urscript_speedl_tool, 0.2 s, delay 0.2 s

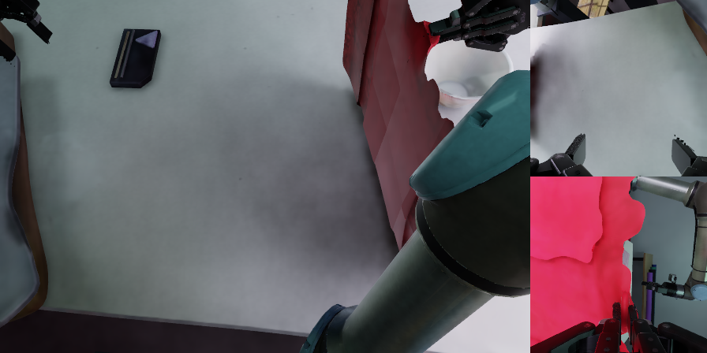R 240 453 476, -93 38 -3, -38 -93 -2, 9. L -403 571 561, 47 86 -18, -88 48 -4, 87. Camera 867, 0 88 48, 100 0 0

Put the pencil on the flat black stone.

speedl(in_tool([-0.018, -0.046, 0.164, 0.33, 0.15, 0.04]), a=5) # right
rq_move(255) # right
speedl(in_tool([0.000, 0.000, 0.000, 0.00, 0.00, 0.00]), a=5) # left
rq_move(1) # left
